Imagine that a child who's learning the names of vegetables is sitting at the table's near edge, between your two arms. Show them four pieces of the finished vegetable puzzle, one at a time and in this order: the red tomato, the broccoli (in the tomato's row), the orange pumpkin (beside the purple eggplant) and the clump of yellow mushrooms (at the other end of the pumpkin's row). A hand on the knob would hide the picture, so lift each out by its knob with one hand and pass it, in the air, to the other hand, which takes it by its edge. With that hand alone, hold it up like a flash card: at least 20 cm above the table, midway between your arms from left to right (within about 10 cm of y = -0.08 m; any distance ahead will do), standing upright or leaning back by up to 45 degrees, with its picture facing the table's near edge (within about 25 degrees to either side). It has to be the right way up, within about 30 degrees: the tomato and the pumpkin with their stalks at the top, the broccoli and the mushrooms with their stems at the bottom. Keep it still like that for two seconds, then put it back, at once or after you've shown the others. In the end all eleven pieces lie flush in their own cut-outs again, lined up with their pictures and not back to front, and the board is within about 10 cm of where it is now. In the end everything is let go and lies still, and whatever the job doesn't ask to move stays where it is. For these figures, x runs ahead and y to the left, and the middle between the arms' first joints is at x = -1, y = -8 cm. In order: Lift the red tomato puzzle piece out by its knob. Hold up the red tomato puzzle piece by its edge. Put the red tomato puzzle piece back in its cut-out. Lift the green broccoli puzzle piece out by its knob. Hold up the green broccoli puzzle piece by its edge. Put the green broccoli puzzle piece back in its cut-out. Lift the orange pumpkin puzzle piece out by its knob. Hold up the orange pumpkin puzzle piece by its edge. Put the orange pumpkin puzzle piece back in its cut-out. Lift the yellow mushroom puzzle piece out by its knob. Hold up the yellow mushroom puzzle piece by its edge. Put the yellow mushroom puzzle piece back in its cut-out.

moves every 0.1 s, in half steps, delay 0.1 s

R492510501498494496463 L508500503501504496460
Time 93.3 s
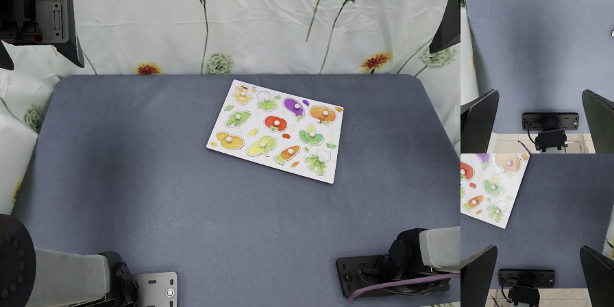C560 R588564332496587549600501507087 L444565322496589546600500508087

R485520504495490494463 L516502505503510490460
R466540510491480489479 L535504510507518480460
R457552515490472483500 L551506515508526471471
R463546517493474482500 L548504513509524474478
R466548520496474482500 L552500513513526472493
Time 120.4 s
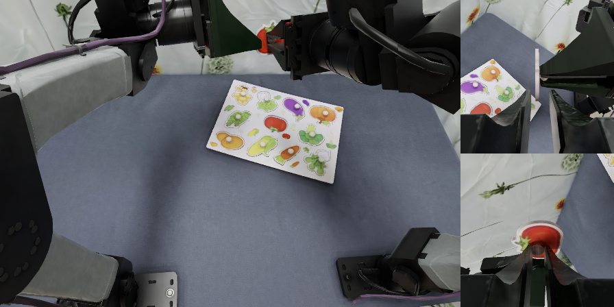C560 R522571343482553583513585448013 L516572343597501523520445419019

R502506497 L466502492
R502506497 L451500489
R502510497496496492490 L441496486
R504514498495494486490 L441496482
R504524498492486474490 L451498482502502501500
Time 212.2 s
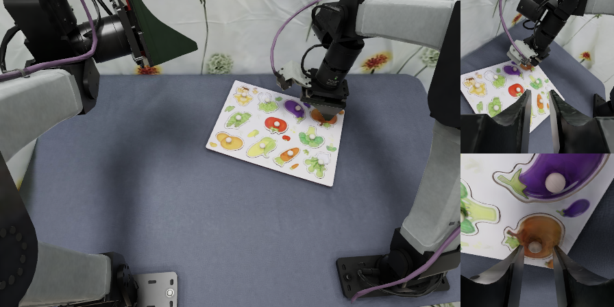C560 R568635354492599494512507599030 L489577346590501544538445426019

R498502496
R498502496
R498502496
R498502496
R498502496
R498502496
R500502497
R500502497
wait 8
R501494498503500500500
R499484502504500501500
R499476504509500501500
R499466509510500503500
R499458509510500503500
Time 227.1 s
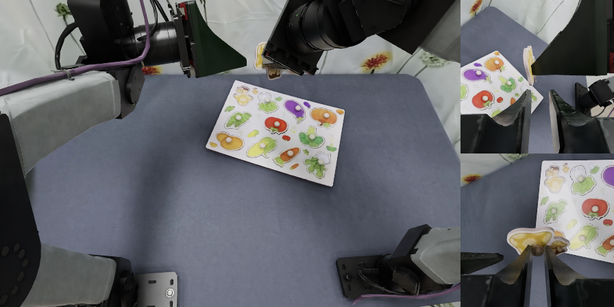C560 R521580340487569571590538478013 L510577338597501526522445420019

R503448520521520523490 L522500514500502500500
R503446520521520523490 L520500517
R501446518521520523490 L517500517
R501448518520518520490 L515502516
R502450521520516517490 L514502515
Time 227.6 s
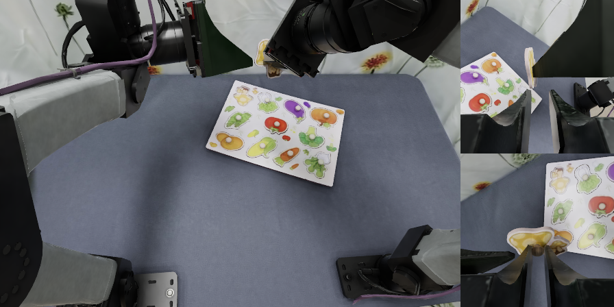C560 R522578340487567573585545474013 L512577338597501524521445419019

R502454521519514514490 L513502517
R504456522519512511490 L511502515
R502456521519510511490 L512502514
R502454521519510511490 L509504511
R501458518516508509490 L505502506
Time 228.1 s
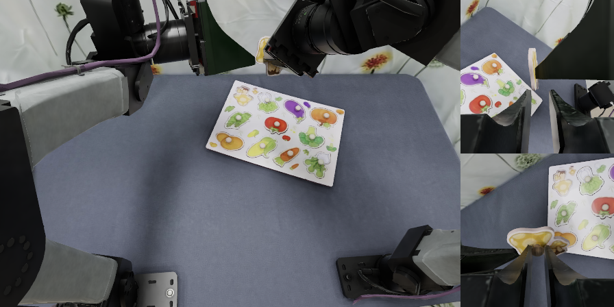C560 R522577340487565575583549472013 L514577339597501524521445419019

R501472513511506505490 L502500504
R499484509505504504490
R498490506
R498492503
R497492500
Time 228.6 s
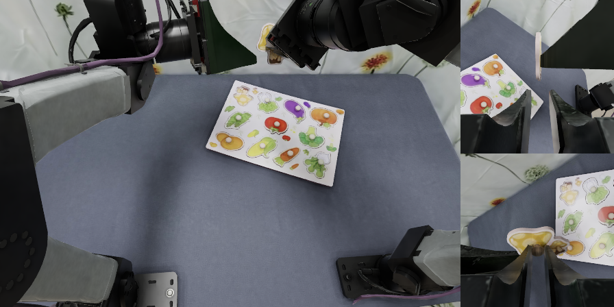C560 R522573342488560579580552472013 L514577340597501525521445419019

R497492500
R497496500
hold
R500506500
R500506500
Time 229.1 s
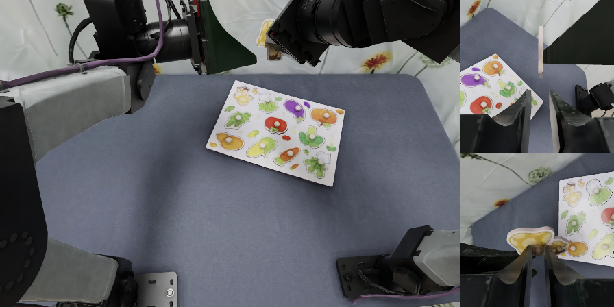C560 R522572343488559580580554472013 L514577340597501525521445419019

R500506500
R500506500
R500506500
R500506500
R500506500
R501506498
R498506499 L506500502
R498506499 L515498503498504499500
R498506499 L521496505
R501504498 L522496506
L520496507500502497500
L512496507
L511496508
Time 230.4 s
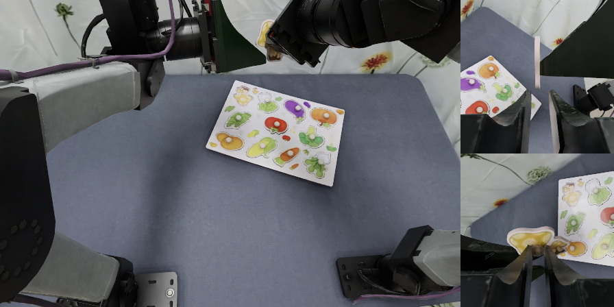C560 R522572343488559580580553472013 L518578340598501521518444419019

L512492507
L514488508
L512490507
L507492508
L504494505
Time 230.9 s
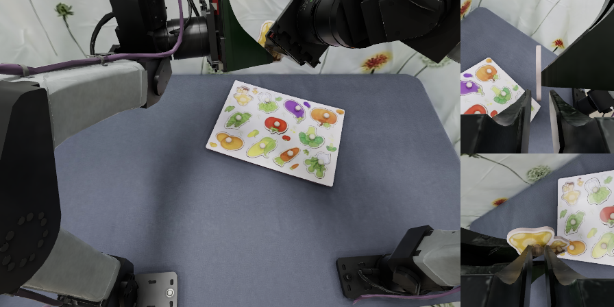C560 R522572342488560579580553472013 L521578341598501521518444419019

L501494506
L501494506
L499494504
L499494504
L500494503
L500494503
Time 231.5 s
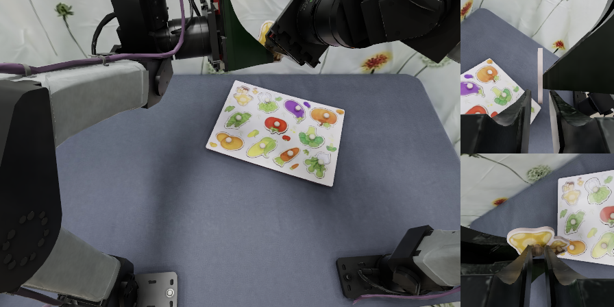C560 R522572342488560579580553472013 L521578341598501522518444419019

hold
hold
hold
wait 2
L500502500499500502494
L500502500499500502494
